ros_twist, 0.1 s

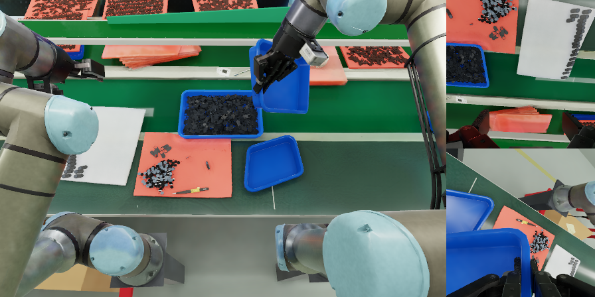R 352 -64 406, -20 42 -88, -38 80 47, 13. L 367 371 436, 49 0 -87, -2 100 -2, 87. Camera -109 39 943, 47 -1 -88, -3 -100 0

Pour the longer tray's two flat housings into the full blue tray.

right_twist: {linear: {x: 0.101, y: -0.258, z: -0.361}, angular: {x: -0.70, y: 0.52, z: -0.42}}
right_gripper: {position: 0.000}
left_twist: {linear: {x: 0.000, y: 0.000, z: 0.000}, angular: {x: 0.00, y: 0.00, z: 0.00}}
left_gripper: {position: 0.087}
